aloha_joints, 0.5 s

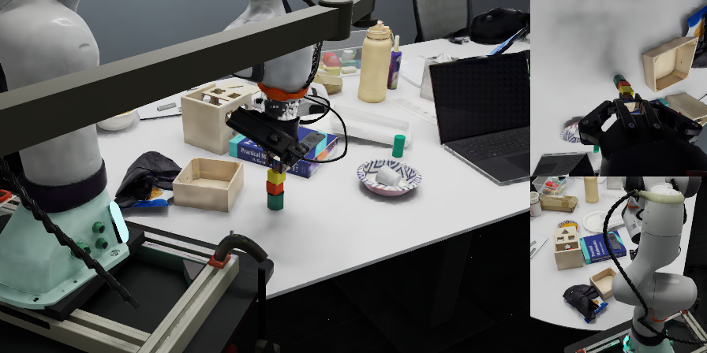R joints -33 21 10 -144 74 167 -82, 409 -180 119, 28 18 -94, 24 94 25, 33. Camera -514 -541 666, 80 33 -50, 39 -92 0
[-0.578, 0.365, 0.179, -2.513, 1.294, 2.920, -1.430, 0.37]

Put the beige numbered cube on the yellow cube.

[-0.581, 0.347, 0.185, -2.528, 1.298, 2.908, -1.425, 0.00]
